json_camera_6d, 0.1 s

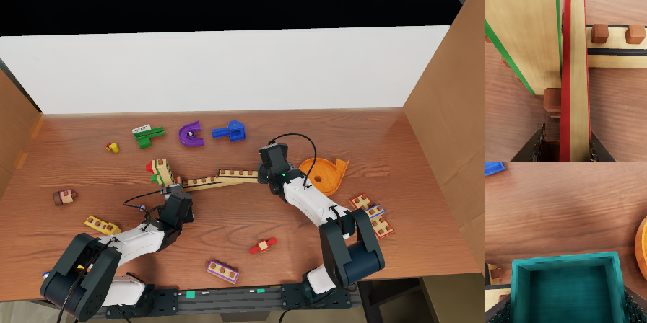R 106 28 984, 5 -14 99, 100 3 -4, 63. L -218 151 1000, -11 -20 97, 99 -14 8, 27. Camera 964, 0 -56 -83
{"right": {"position": [0.106, 0.028, 0.984], "rotation": [0.028, -0.990, -0.137, 0.999, 0.034, -0.042], "gripper": 0.063}, "left": {"position": [-0.218, 0.151, 1.000], "rotation": [-0.117, -0.969, -0.215, 0.987, -0.137, 0.080], "gripper": 0.027}}

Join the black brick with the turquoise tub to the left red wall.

{"right": {"position": [0.083, 0.054, 0.974], "rotation": [0.014, -0.984, -0.176, 1.000, 0.015, -0.003], "gripper": 0.022}, "left": {"position": [-0.218, 0.151, 1.000], "rotation": [-0.118, -0.969, -0.216, 0.987, -0.138, 0.079], "gripper": 0.000}}
